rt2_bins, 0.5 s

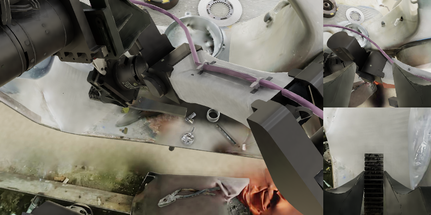R 293 225 58, 2 81 -59, 100 -7 -6, 28. L 244 129 366, 85 -40 -35, -23 -87 43, 57. Camera -11 20 685, 41 12 -90, 16 -99 -6

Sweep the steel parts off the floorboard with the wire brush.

0 130 101 165 161 152 100 255 122 112 131 92 123 115 90
